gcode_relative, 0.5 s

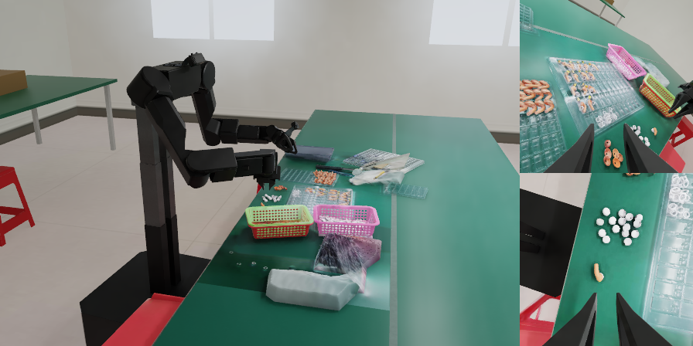R 395 -25 98, -17 43 -89, 95 31 -3, 19. L 404 313 150, 74 -62 -25, -42 -72 55, 29. Camera 989 -1731 815, -32 88 -34, 94 34 0

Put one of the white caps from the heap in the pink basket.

T1 G91 G1 X-22.5 Y50.0 Z-5.3 A3.4 B0.0 C11.8 S21.0
T2 G91 G1 X0.0 Y0.0 Z0.0 A0.0 B0.0 C0.0 S29.7
